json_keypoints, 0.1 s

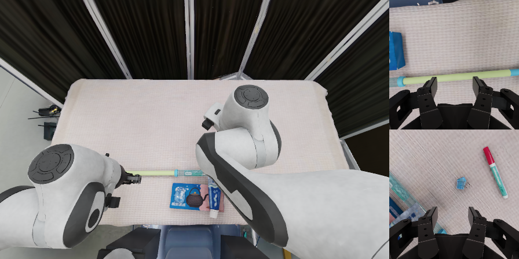R 477 -96 141, 0 2 -100, 82 -57 0, 48. L 310 237 150, 0 0 -100, -1 100 0, 55. Camera 281 -1 749, 37 3 -93, 8 -100 0
{"right": {"points": [476.5, -98.1, 260.7, 449.1, -76.7, 140.9, 505.1, -115.7, 140.6]}, "left": {"points": [310.5, 237.5, 269.5, 309.6, 274.5, 149.5, 310.6, 200.0, 149.6]}}

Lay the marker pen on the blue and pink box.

{"right": {"points": [527.7, -107.8, 240.7, 495.9, -94.6, 120.8, 558.6, -121.6, 120.6]}, "left": {"points": [310.5, 237.5, 269.7, 309.7, 274.9, 149.6, 310.7, 199.8, 149.8]}}
